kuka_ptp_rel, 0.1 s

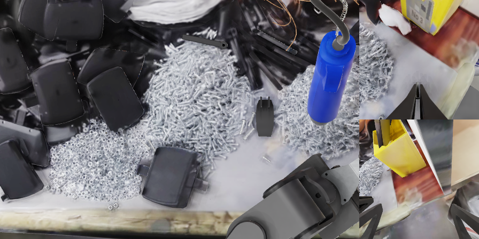R joints -8 -7 -10 -114 -8 -17 70, 441 -238 65, 77 -1 -63, -33 -86 -39, 99. L joints 39 3 -37 70 25 -18 -67, 519 -104 30, 34 -49 -80, -83 -56 -1, 5. Camera 306 11 1139, 27 11 -96, 3 -99 -10

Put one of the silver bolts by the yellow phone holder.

L: PTP_REL {A1 0.32, A2 -0.31, A3 -1.34, A4 -0.45, A5 0.68, A6 1.09, A7 1.01}
L: GRIP(0.0)
